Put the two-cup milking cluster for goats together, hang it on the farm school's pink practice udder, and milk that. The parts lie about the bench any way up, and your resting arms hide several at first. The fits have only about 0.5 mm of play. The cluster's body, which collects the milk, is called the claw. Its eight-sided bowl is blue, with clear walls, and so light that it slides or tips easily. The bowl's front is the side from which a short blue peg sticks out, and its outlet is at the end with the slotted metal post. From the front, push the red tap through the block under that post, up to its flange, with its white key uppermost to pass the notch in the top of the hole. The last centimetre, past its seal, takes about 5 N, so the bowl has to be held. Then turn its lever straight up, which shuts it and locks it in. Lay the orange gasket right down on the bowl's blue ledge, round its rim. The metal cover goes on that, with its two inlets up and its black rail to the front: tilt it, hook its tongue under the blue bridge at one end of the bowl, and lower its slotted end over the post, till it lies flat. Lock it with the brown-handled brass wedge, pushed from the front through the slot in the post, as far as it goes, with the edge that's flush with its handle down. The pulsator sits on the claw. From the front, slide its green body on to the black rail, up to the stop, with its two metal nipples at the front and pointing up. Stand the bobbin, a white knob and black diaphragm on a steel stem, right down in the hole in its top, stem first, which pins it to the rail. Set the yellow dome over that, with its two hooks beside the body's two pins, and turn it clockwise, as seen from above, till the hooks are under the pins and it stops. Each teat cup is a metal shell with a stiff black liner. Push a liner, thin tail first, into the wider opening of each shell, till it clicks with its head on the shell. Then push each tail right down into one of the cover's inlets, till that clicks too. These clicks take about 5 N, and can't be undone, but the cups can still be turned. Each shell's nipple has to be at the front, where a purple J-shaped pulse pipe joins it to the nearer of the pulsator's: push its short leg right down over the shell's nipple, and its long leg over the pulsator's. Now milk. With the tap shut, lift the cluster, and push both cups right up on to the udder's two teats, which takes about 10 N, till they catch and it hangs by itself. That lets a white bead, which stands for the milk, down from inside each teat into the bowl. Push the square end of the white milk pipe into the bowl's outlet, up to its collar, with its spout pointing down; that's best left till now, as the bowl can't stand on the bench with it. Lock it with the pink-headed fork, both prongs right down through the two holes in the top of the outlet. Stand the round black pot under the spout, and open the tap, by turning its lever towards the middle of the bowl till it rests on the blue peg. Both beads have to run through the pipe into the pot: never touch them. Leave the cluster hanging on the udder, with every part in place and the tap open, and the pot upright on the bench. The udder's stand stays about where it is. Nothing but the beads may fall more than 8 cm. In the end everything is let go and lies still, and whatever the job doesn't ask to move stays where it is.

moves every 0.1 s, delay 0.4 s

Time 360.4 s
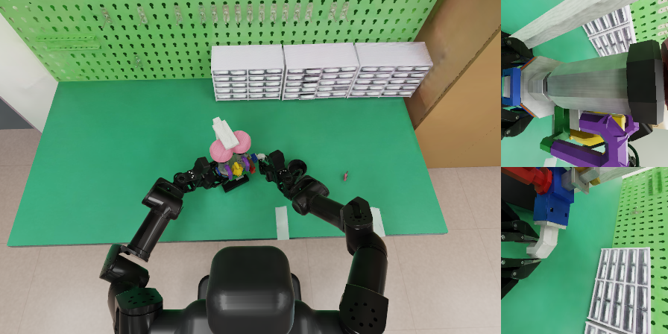C563 R512790409456545578587501549022e579718307 L477779389577543547549508413057e409738282

hold
hold
L489493493
L477487486
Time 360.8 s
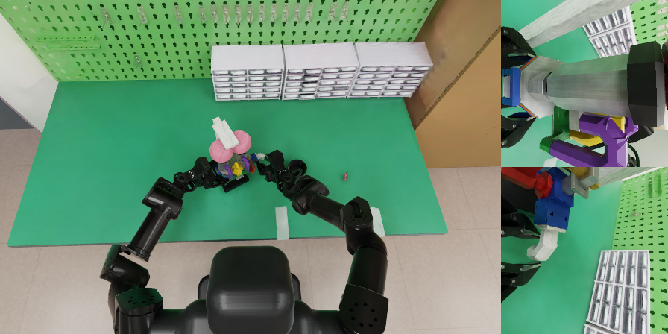C563 R511790409455544577587501550034e579718307 L477779390577543547549508413071e408738282

L476489487
L482487483497498500500
L486481477494497499500
L484477475494497499500
L487476474494497498500
L489476474493496498500
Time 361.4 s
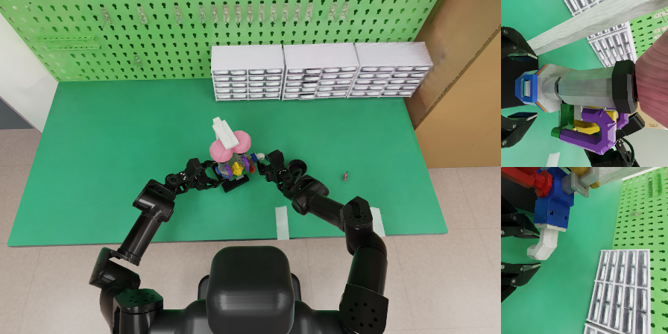C563 R512790409455545578587501550034e579718307 L471775385577543547549507413071e402737278

L489476473492496499500
L492484482495497500500
R506494489 L497483483494496499500
R512489479 L501479477489494498500
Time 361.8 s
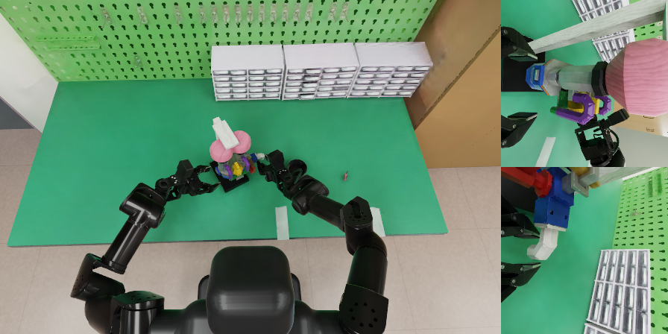C563 R512790409455545578587501550034e579718307 L466765376576545547554497416071e394733270

R515489478 L500476478491495498500
R525490486497505501500 L507480484490494498487
R533490491494510502500 L514486486487493498487
R530491496496508502500 L516485491491495497491
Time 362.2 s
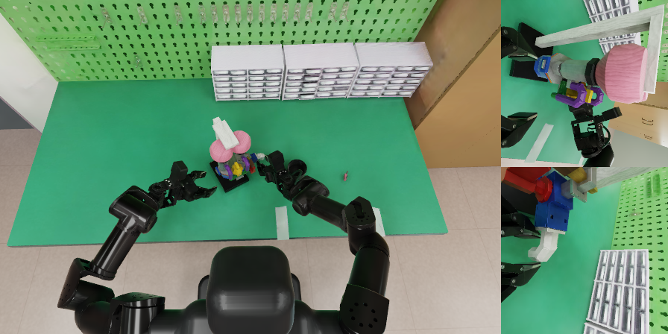C563 R512788406455544578587501549034e582717306 L464758367574549546559486420071e389731266

R530494499496508501500 L514485494492495497500
R535499500495510501500 L516488492490494497500
R538498501495511502500e516499488 L518486493490494497500
R539501500495511501495e516500487 L517486494490494496486e517505516
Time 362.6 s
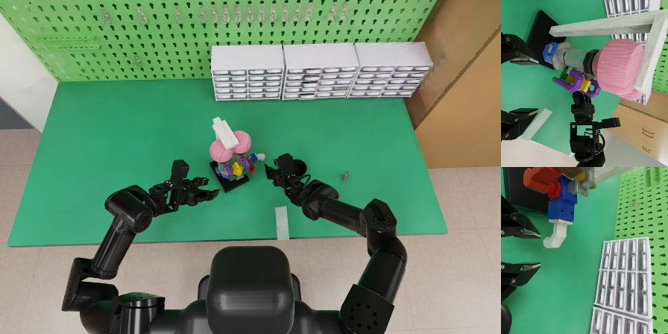C563 R522785401461548579591505542034e593713303 L468752360571555544565472430060e392733268

R539505497495510500495 L517485495491494496486e502495512
R539507495495509500500 L514492493489494498490
R525503496497505500500 L509496495493497499500
R525504495497505499500 L509496495493496499487e489489504
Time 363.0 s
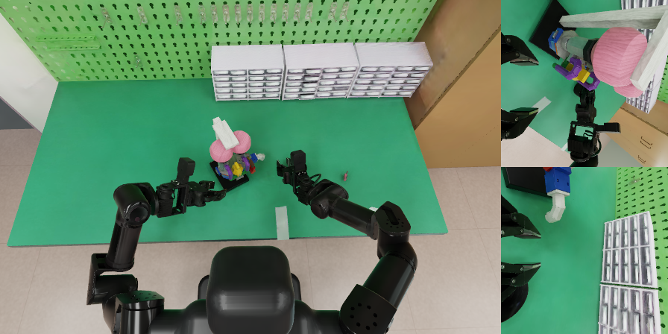C563 R535783402471552580596509528034e599710300 L475747356570558542570460441057e402738274

R531505494496507499500 L513492493491494498488e488488505
R540505495496508499500 L516494489489495499491
R526503496498505500500 L511496492493498499500
R525504495498505499500 L511495493494497499500
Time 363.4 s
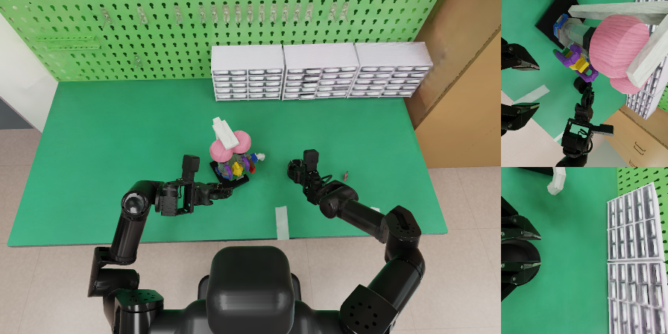C563 R548785401480557580598510517030e603709296 L480743354569560540572450452044e402737277

R531506492497506499500 L513492492491495499500
R539507491496507498500 L518490489489495498500
R526505493497505499500 L512493494494497498500
R524504493498504499500e507502490 L513494493494497498500
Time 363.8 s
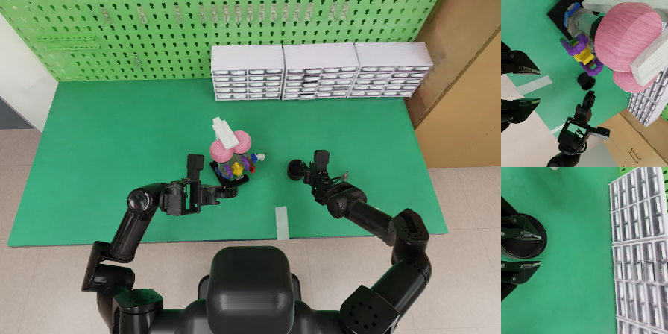C563 R559786400488560579599509508030e607708294 L485741352568564537574443464034e400734279

R531505491497505498500e509502488 L515492492491495498500
R540509488496507498500 L519490489489495497500
R526507491498505499500 L512493493493497498500
R526506491498505498500 L517498497494497498500e502495508
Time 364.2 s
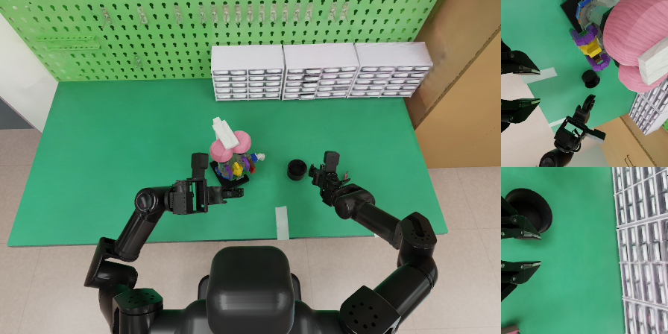C563 R570787398495564577600508500030e610707291 L490738349567566534574437476034e402734281

R531506489497505498500 L524500500491495498500e506495512
R538507487497506498500 L529501498490496498500
R526505491498504498500 L520499498494498498500
R525506490497504498500 L522504503494498498500
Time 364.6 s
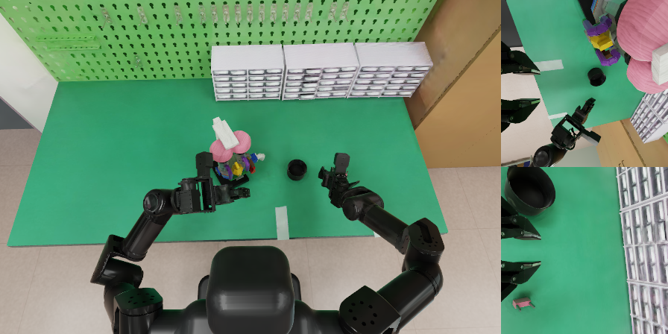C563 R582789396502566575600506493030e613706287 L496735347567568530573433490034e405736283

R530507488497505498500 L527509509493496499500e514495516
R537506487497506497500 L532510509492496499500e515494518
R527506489498504498500 L521506507495498500500
R513504494 L519505506496499499500
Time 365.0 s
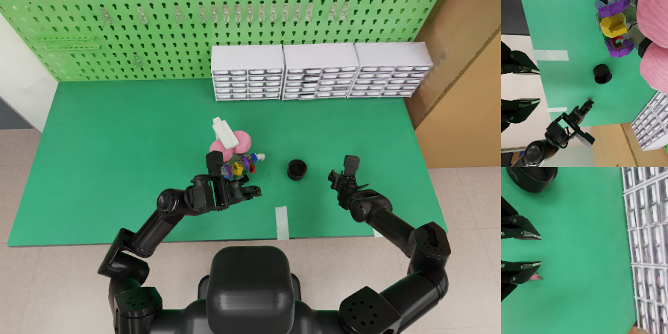C563 R592791392508569572599503487030e615705284 L505736347567569526571430502034e410736287

R504503496 L517506507496498499500
R502502497 L517505505497498499500e508496509
R502502497 L513504504497498499500e503494508
R501502497 L509504504
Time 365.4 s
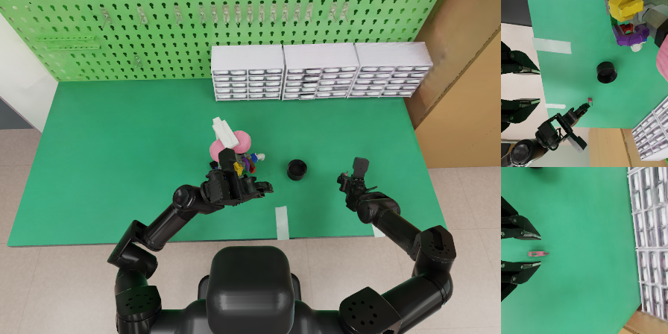C563 R603792389514570570598500481030e617704282 L515739351567571523570430512034e416734292

R501503497 L508503503498499500500
R501502498 L508502502
L507502502499499499500
L506502502498499499500e500494505
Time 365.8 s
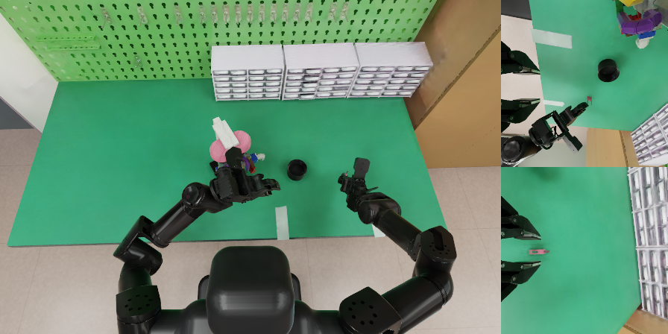C563 R603792389514570570598500480030e617704282 L521741353567571522569429517034e419734295

L507503502e500493507
L503502503
hold
hold
